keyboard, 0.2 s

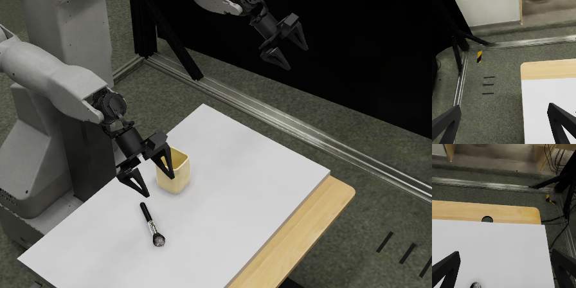R -137 1257 1146, 55 64 -53, -60 -14 -79, 89. L 224 1238 1612, 69 60 -40, -60 16 -78, 89. Base. Camera 1581, 0 70 71, 100 0 0

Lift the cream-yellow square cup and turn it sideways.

R> x1 L> x1 B 10 2 0.0
